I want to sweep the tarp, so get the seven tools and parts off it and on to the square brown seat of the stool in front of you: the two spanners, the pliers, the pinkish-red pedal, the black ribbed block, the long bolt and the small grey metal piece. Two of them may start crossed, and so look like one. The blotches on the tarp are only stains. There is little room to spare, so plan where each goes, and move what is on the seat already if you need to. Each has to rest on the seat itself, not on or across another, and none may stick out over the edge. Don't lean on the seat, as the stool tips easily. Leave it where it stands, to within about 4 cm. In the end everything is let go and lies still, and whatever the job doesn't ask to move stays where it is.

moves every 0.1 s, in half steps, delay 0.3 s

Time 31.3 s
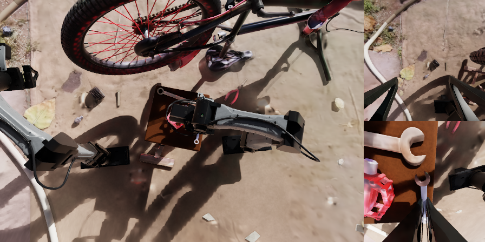C581 R514727276502600500598498481008 L368683313495587549600501508099

hold
hold
hold
hold
R498484501
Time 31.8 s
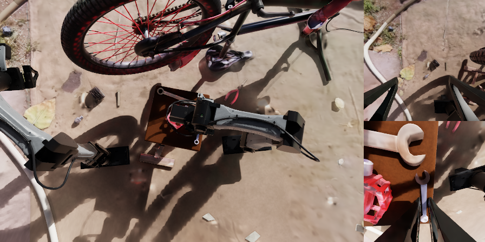C581 R514728275503600500598497481018 L368683313495587549600501508099

R498468501
R506444508500504503500
R511428517502506506500
R531438531502512509524
R548450545505518512524
R558460548503518510512
R562480550504516507500
R566498551501516504500
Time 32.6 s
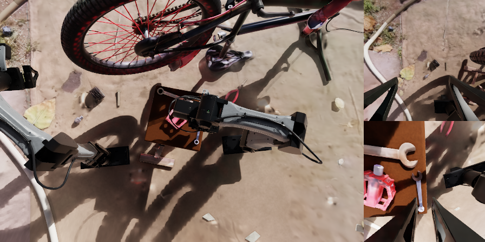C581 R518720278502600500597498476036 L368683313495587549600501508099

R571510548500514503500
R567526546499512498500
R560536544496510498500
R554544543496508498500
R549552543496506498500
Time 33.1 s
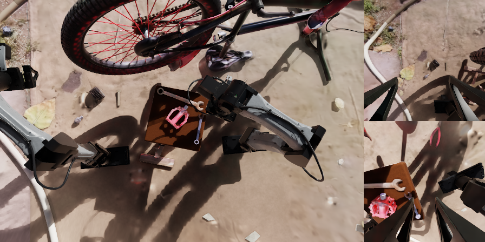C581 R532717289497600504591504459042 L368683313495587549600501508099

R543556539496504498500
R539558538493506498500
R539562538492506496500
R538568539491506495500
R535570536491506495500
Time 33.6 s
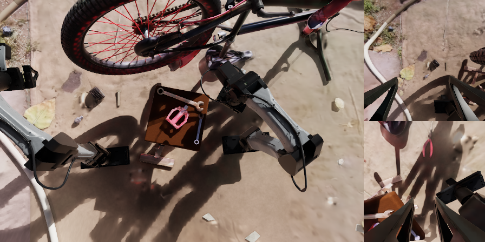C581 R542726300498600504586504449042 L368683313495587549600501508099

R538568536490504498500
R541566539490506498500
R541566539490504498500
R539566538490502498500
R542566538492502499500
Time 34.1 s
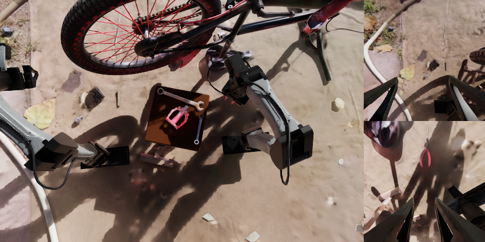C581 R549739310500600504581502441042 L368683313495587549600501508099

R542566538492502499500
R541566536490500501500
R539568535490500501500
R539568535490500501500
R535570533492500499500
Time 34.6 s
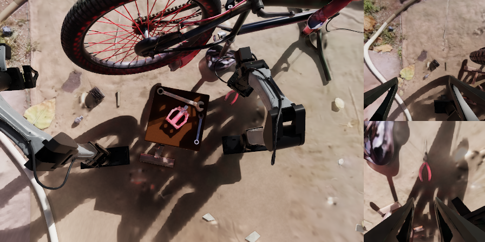C581 R557752321501600503577501437042 L368683313495587549600501508099

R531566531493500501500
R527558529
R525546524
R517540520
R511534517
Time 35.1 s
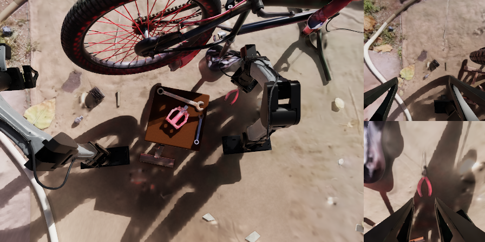C581 R564766329501600500576499435042 L368683313495587549600501508099

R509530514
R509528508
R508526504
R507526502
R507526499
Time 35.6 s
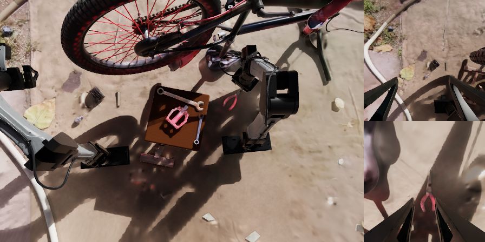C581 R566773332501600500577499436042 L368683313495587549600501508099

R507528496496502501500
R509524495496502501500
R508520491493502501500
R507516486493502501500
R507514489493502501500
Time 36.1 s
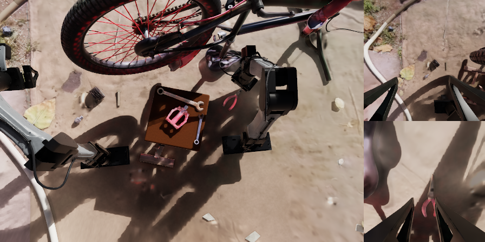C581 R566776334501600501577500436042 L368683313495587549600501508099

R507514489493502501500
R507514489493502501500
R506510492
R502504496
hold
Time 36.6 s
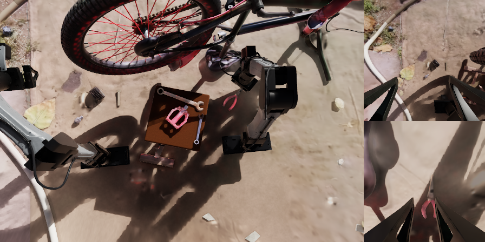C581 R566777334501600500576499435042 L368683313495587549600501508099

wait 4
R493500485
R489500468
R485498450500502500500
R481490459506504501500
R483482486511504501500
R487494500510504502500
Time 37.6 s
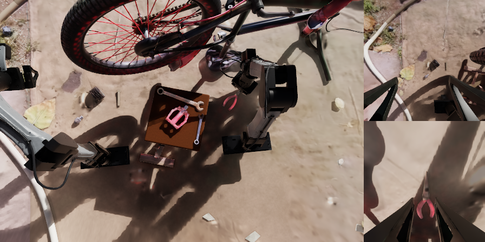C581 R567780328501600495576495435042 L368683313495587549600501508099

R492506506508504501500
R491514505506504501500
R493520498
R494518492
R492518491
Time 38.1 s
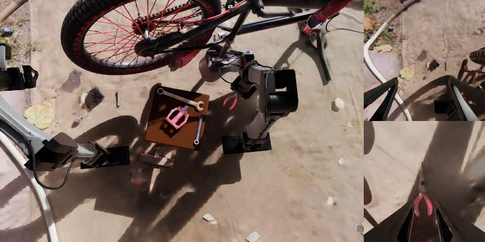C581 R566780325501600498576498435042 L368683313495587549600501508099

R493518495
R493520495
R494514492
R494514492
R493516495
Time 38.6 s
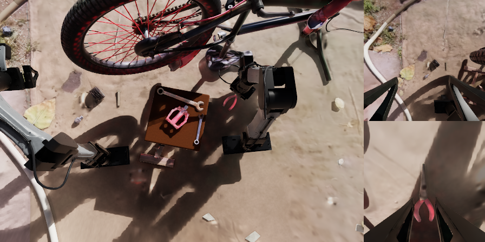C581 R566784326501600498575498434042 L368683313495587549600501508099

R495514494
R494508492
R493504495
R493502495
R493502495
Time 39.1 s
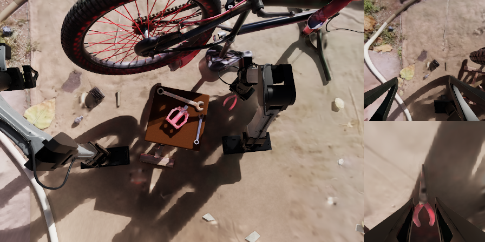C581 R566786325501600498575498434042 L368683313495587549600501508099

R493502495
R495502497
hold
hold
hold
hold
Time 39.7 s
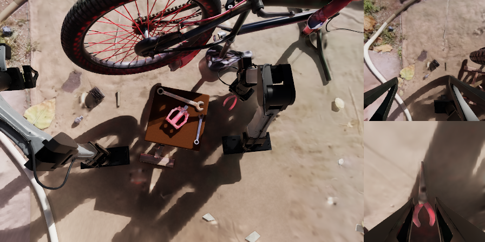C581 R565787325501600498575498434042 L368683313495587549600501508099

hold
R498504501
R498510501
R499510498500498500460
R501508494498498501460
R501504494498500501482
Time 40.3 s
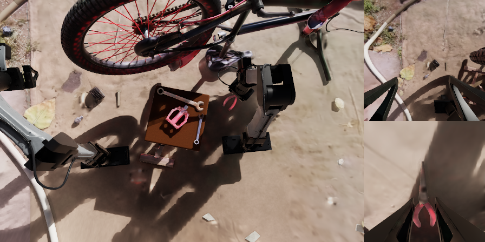C581 R565787325501600499575498433042 L368683313495587549600501508099

R501504494498500501482
R501504494498500501482
R499470493498496501490
R497438490
R483398483501482502490
R470372492511470504490
R459368485515456506490
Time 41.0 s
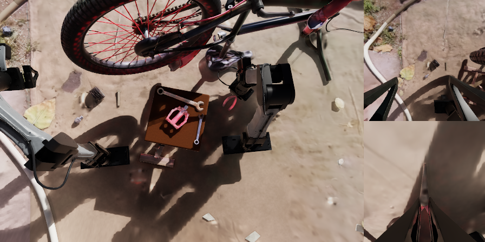C581 R565786323502600496575496434018 L368683313495587549600501508099

R452374480516450507490
R450380477515448508490
R447384477513446510490
R445384481516446510490
R442382481516446510490
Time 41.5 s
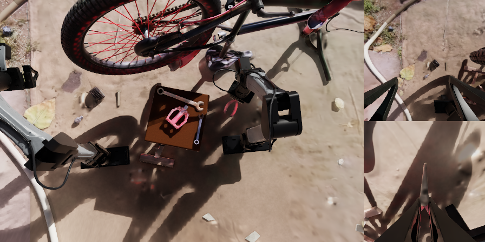C581 R559764313502600494587495451018 L368683313495587549600501508099

R440380478516446510490
R440382475515448511490
R437382472515448511490
R436384470515450511490
R432388468515450511490
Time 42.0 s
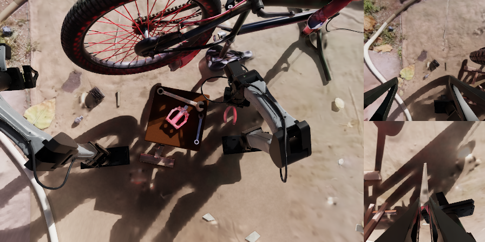C581 R550744303502600496599497485018 L368683313495587549600501508099

R431390467515452511490
R428398464512452511490
R426404465511454509490
R425418464508456506490
R425428464507458505490
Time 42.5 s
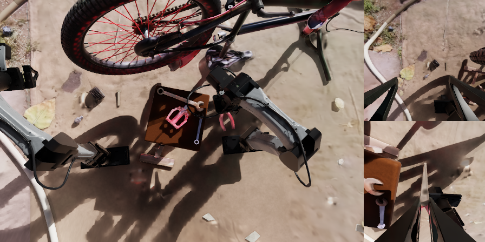C581 R537724293500600500597500522018 L368683313495587549600501508099

R426438465507458505490
R429446468507458505490
R453460482507472505490
R455468483508468504490
R448468478507462502490
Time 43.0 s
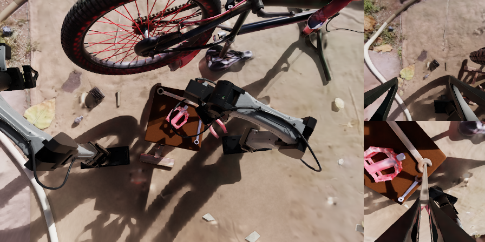C581 R521711284497600501584501554018 L368683313495587549600501508099

R433474473507452502490
R430482472506450501490
R433490473506448501490
R433494476504446502490
R435502476503444500490
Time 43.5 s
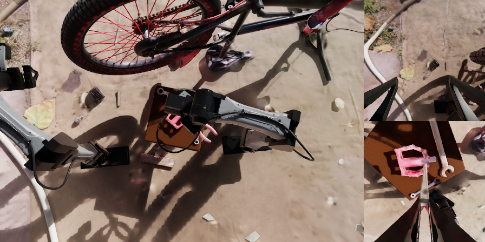C581 R509708278498600502569500573018 L368683313495587549600501508099

R433506476501444502490
R429518474500444503490
R430522475501446504490
R449512483501458504490
R463512490499468506490
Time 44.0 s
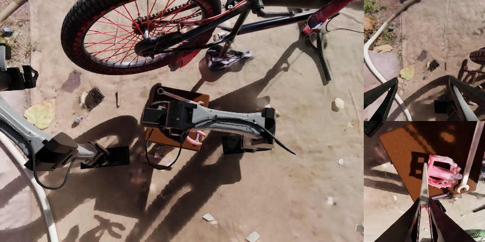C581 R496713271503600501541498591018 L368683313495587549600501508099

R469512494499476508490
R475516495499480506490
R486522493500482500490
R493520495500486497490
R497516500499490498490
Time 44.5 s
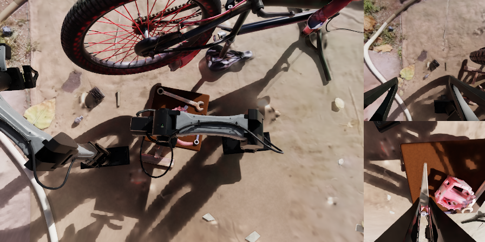C581 R487719268501600501521499598018 L368683313495587549600501508099

R498514501500492500490
R500514500500494500490
R501514502
R500512500
R500512500500494500490
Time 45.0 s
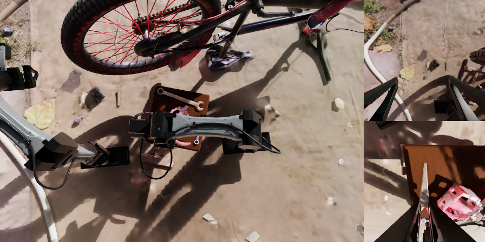C581 R485724267502600501516499599018 L368683313495587549600501508099

R500504500
hold
hold
hold
hold
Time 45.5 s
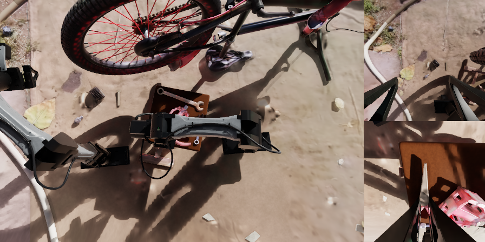C581 R486727267502600501516499599018 L368683313495587549600501508099

hold
R500500500 L502530493494508502460
R500504500 L504558486487516506460
R500506500 L506578479482520507475
R501504502498500501514 L505578475482524513493
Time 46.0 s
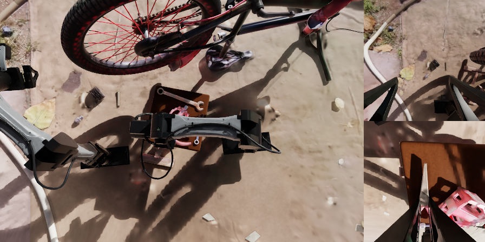C581 R486727267502600501514499599018 L368684313495587549600501508088

R501500502498500501510 L505578472482526515500
R501498502498500501508 L504576471482528515500
R503488500 L504580471480528514500
R502476499 L504582471482530513500
R500466500 L507580471482530513500
